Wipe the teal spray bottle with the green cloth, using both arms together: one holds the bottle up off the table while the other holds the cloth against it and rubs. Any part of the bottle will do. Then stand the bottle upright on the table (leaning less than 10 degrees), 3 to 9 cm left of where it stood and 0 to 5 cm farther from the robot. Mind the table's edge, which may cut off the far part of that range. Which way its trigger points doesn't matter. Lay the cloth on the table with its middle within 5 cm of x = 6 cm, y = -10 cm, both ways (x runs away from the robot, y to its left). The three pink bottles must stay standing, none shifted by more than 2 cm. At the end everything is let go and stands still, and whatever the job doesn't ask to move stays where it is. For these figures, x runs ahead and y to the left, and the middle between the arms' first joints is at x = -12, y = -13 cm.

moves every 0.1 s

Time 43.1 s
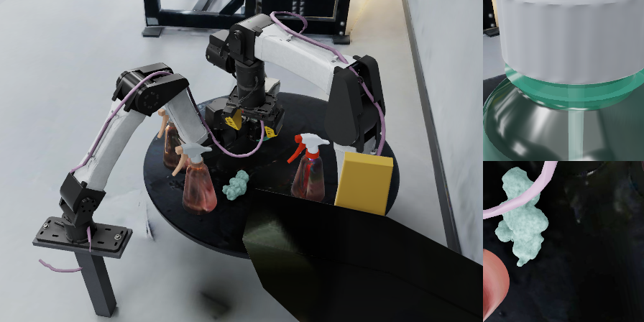C539 R501653468508599515592499461069 L509684535563508578578501437061

R499503500 L494508497
R499503500 L494507497
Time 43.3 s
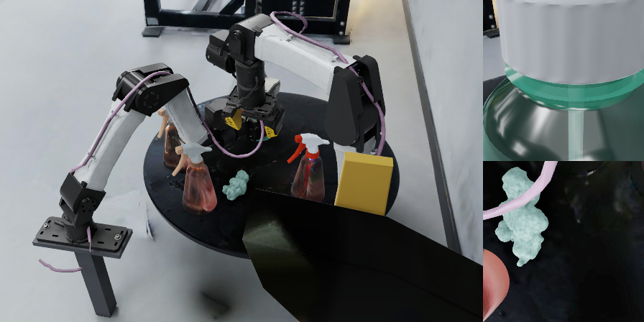C539 R501653468508599515592499461069 L509684535563507578578501437061

R499503500 L494508498
R499503501 L496506499
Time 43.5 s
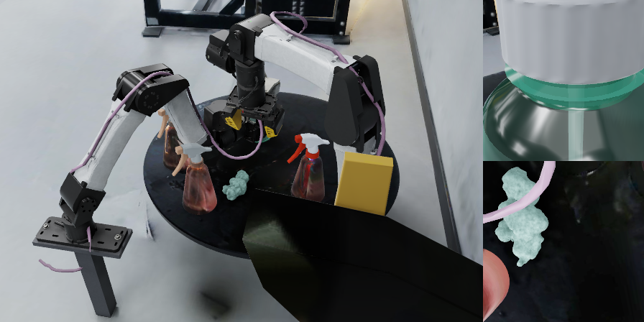C539 R501653468508599515592499461069 L508685534562508578578502438061

R499503501 L498504500
R499502501
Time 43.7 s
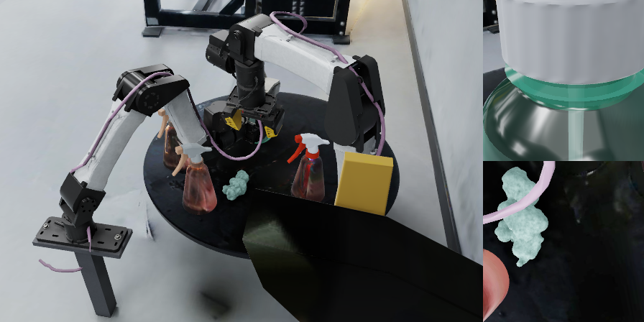C539 R501653468508599515592498461069 L507686534562508578578502438061

R499502500
hold
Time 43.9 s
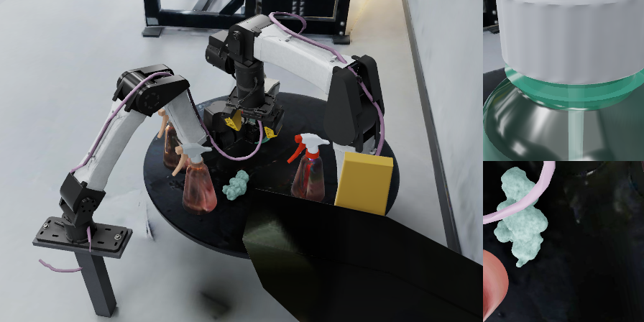C539 R501653468508599515592498461069 L507686534562508578578502438061

hold
hold
L500500499500500500533
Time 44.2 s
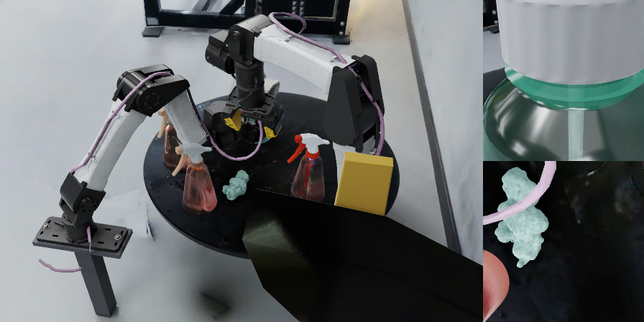C539 R501653468508599515592498461069 L507685534562508578578502438067

L500500499500500500533
L500501500500500500520
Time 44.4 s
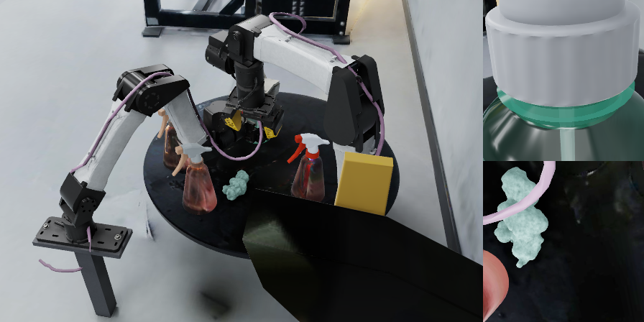C539 R501653468508599515592498461069 L507685534562507578579501438092

L499504500
L500504500
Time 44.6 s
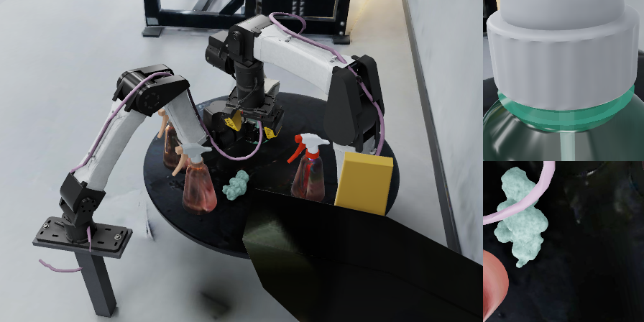C539 R501653468508599515592498461069 L507684534562506578579501438093

L500504499
L496505495
L493505490499501501500
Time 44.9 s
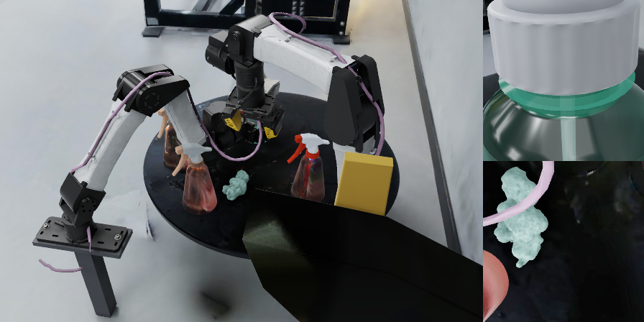C539 R501654468508599515592498461069 L507686534562508578579502438093

L488503485499503501500
L486496482500504499500
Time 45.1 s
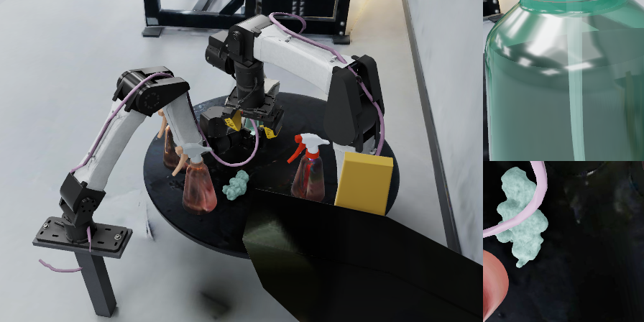C539 R501654468508599515592498461069 L503691531561513578578503438093

L485485480500504499500
L487474480500505498500
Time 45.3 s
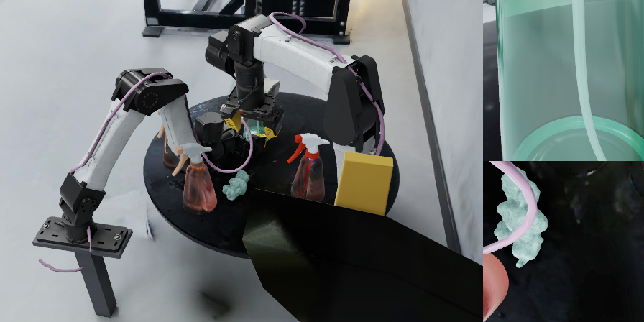C539 R501654468508599515592498461069 L500694527562517577578503437093

L491465484501505497500
L495467488501505497500
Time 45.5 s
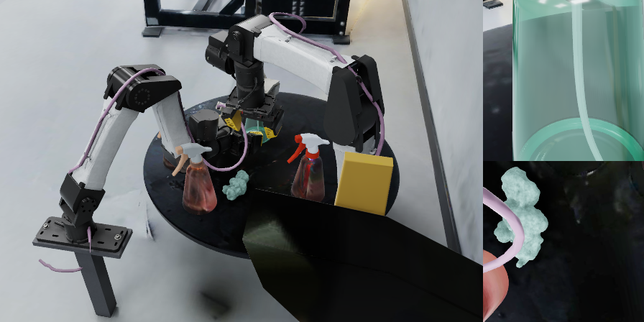C539 R501654468508599515592498461069 L498690525563516576577503436093

L499478492500504498500
L501488495499503499500
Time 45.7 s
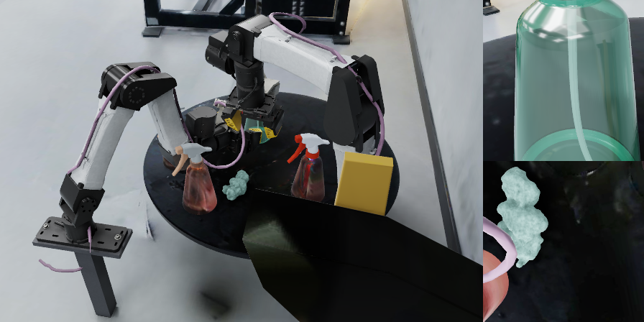C539 R501654468508599515592498461069 L497687524564514575576502435093

L502492497
L502491498
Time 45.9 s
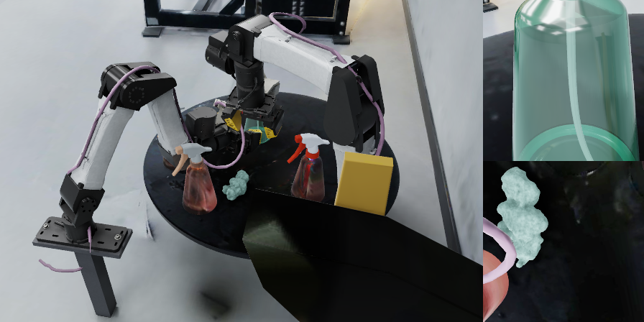C539 R501654468508599515592498461069 L497687523564516575576502435093

L502490499
L502490499
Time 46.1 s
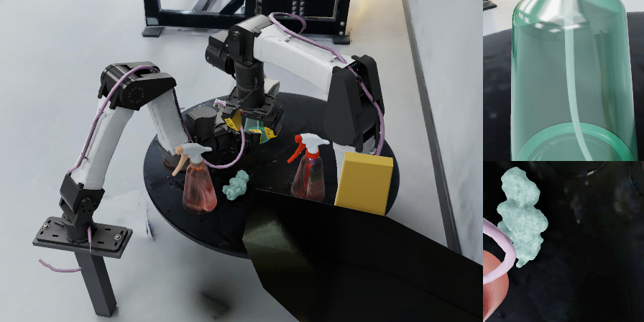C539 R501654468508599515592498461069 L497687523565516574575502434093

L502490499
L501492500
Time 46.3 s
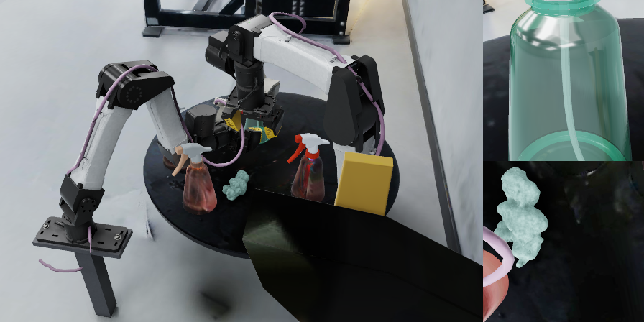C539 R501654468508599515592498461069 L498685523566515574575501433093

L500497500
hold
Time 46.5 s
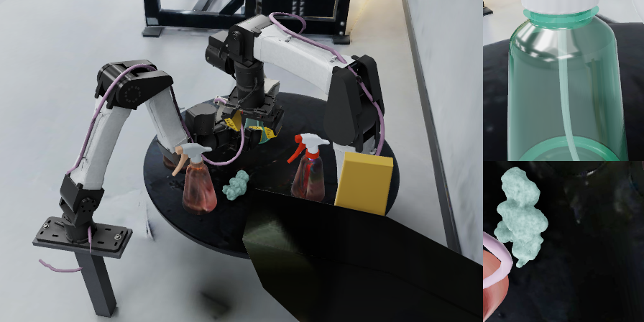C539 R501654468508599515592498461069 L498684523566515574574501433093

hold
hold
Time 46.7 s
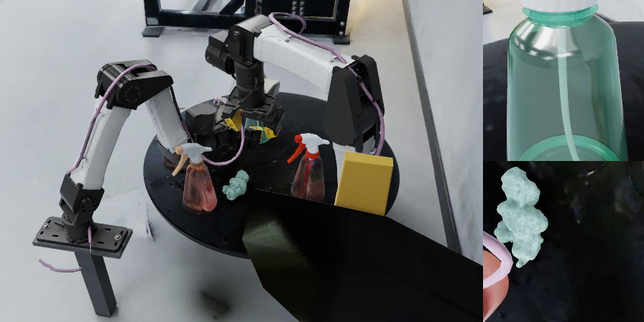C539 R501654468508599515592498461069 L498685523566515574574501433093

hold
hold
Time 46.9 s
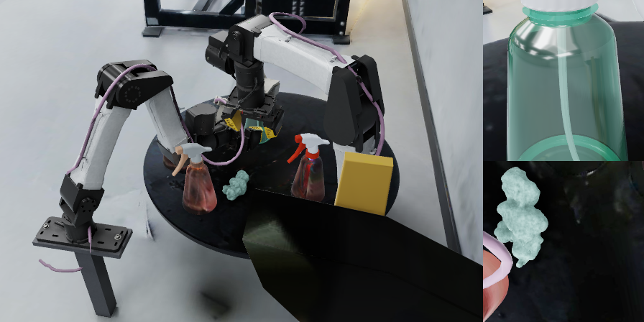C539 R501654468508599515592498461069 L498685523566515574574501433093

hold
hold
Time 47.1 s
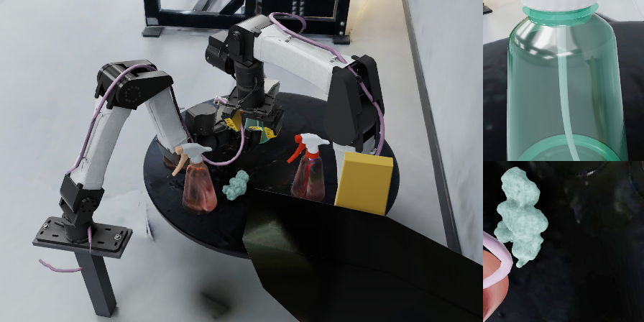C539 R501654468508599515592498461069 L498685523566515574574501433093

hold
hold
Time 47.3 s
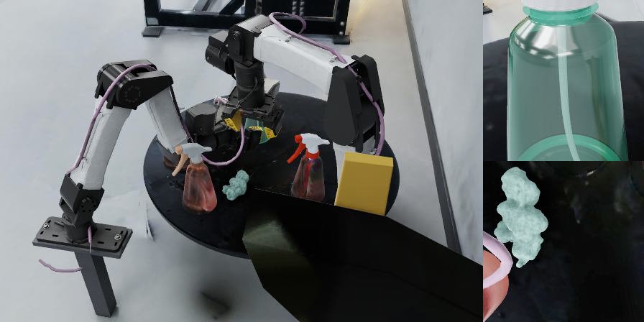C539 R501654468508599515592498461069 L498685523566515574574501433093

hold
hold
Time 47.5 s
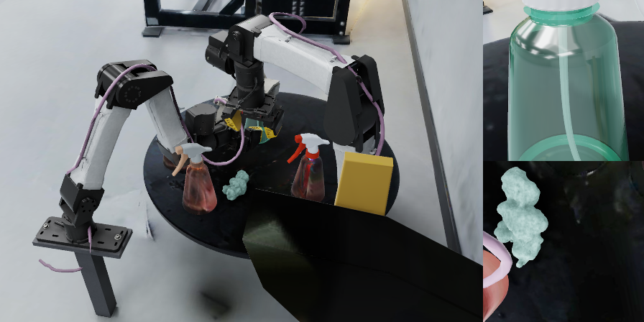C539 R501654468508599515592498461069 L498685523566515574574501433093

hold
hold
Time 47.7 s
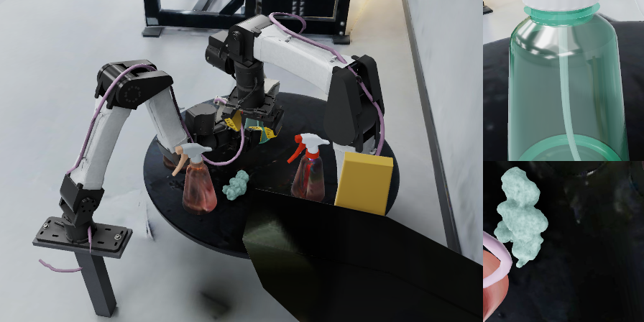C539 R501654468508599515592498461069 L498685523566515574574501433093

done
